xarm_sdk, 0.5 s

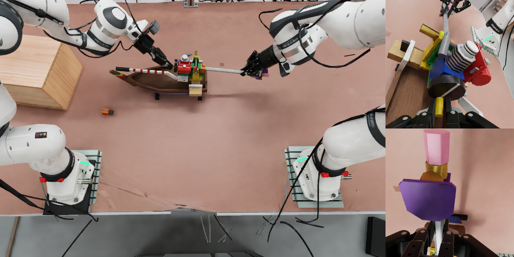R 404 -234 138, 4 62 -78, -100 3 -2, 17. L 420 100 168, -38 -71 -60, -82 -4 57, 19. Camera -225 8 1027, 37 -1 -93, -2 -100 0
right.set_servo_cartesian([403.6, -233.5, 137.8, -178.2, 38.7, -90.8])
right.set_gripper_position(159)
left.set_servo_cartesian([420.2, 99.7, 168.2, 136.5, -34.3, -58.8])
left.set_gripper_position(183)

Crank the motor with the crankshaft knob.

right.set_servo_cartesian([403.6, -233.6, 137.9, -178.1, 38.7, -90.7])
right.set_gripper_position(3)
left.set_servo_cartesian([438.7, 137.1, 202.6, 136.9, -34.0, -59.2])
